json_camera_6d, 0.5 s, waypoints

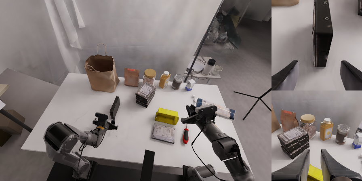R 272 86 645, -21 -52 83, 98 -15 15, 16. L -177 193 883, 19 -29 94, 97 20 -14, 57. Camera 871, 2 -64 -77
{"right": {"position": [0.272, 0.086, 0.645], "rotation": [-0.049, -0.842, -0.537, 0.977, -0.153, 0.151], "gripper": 0.016}, "left": {"position": [-0.177, 0.193, 0.883], "rotation": [0.150, -0.935, -0.323, 0.970, 0.203, -0.137], "gripper": 0.057}}

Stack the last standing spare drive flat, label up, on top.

{"right": {"position": [0.272, 0.086, 0.645], "rotation": [-0.048, -0.843, -0.536, 0.977, -0.152, 0.152], "gripper": 0.016}, "left": {"position": [-0.161, 0.168, 0.942], "rotation": [0.146, -0.932, -0.331, 0.970, 0.201, -0.139], "gripper": 0.056}}
